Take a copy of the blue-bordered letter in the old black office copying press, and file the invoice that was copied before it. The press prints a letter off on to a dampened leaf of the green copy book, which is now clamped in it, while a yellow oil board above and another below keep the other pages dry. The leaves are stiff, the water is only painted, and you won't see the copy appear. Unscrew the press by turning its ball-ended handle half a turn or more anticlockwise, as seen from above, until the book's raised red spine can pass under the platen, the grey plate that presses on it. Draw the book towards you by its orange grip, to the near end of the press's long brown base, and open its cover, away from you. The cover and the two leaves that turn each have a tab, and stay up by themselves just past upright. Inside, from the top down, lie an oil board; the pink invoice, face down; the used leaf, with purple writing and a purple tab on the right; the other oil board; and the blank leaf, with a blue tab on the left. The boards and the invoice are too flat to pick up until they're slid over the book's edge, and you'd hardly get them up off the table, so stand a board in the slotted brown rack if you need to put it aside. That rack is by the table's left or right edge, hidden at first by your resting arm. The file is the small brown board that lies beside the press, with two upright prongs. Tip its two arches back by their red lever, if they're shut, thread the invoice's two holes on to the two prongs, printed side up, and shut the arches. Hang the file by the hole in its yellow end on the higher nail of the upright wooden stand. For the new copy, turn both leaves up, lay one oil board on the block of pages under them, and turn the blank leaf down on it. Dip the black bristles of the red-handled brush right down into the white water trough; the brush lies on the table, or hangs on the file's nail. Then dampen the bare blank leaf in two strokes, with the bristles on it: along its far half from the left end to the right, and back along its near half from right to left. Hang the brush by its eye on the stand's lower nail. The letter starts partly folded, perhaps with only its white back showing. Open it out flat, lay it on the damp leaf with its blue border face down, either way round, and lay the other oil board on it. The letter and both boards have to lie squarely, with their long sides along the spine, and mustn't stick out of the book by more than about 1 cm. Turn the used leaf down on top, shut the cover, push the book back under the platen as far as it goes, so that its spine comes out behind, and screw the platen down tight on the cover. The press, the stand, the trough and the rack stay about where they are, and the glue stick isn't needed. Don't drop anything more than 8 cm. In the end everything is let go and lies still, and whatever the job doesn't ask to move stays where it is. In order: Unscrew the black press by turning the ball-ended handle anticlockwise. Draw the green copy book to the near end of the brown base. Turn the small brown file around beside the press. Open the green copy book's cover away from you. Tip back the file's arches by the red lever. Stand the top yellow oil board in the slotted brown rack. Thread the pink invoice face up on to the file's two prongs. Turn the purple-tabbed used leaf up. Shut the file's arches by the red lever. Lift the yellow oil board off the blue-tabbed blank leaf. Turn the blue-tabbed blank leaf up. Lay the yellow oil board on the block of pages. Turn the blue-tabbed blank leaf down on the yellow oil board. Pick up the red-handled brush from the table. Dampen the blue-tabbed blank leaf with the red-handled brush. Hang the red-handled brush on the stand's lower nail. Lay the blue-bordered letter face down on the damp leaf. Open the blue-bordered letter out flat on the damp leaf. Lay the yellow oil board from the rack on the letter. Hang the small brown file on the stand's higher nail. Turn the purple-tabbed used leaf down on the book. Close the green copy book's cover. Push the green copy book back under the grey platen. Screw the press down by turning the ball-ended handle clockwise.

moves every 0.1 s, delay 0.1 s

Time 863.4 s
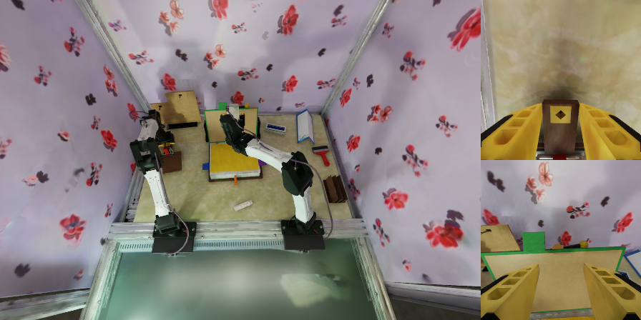C559 R490668416500522598600495501060 L392735416498599517597498523046

R487506494500493501500 L498508508503501504490
R487504495500494502500 L498507508503501504490
R488504496500494502500 L498507508503502504490
R488503496500494502500 L499507508503502504490
R488503496500494502500 L499507508503502504490
R488503496500494502500 L499507508503502504490
R488503496500494502500 L498507508503501504490
R488503496500494502500 L498507508503502504490
R488503496500494502500 L497505508503501504490
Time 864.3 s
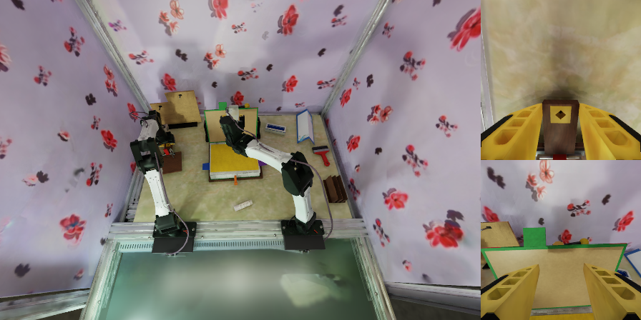C559 R489670415500523597600495501060 L392736416498599516597498523046

R491501497500495502500 L497504508503501504490
R494499499501496502500 L497504508503501504490
R497497500 L497504508503501504490
R498497500 L497504508503501504490
R499497500 L497504507503501504490
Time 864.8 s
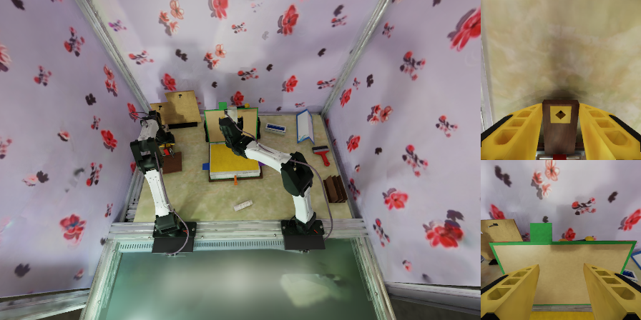C559 R487671414496523597600496505060 L392736416498599516597498523046

R500497501 L497503506502501504490
R500497500 L498502505501501503490
R500498500 L499501505501501503490
R500498500 L499501504501501503490
R500498500 L499500505501501503490
R509507500498497507500 L500494502
R518517498495494514500 L500488500499501502490
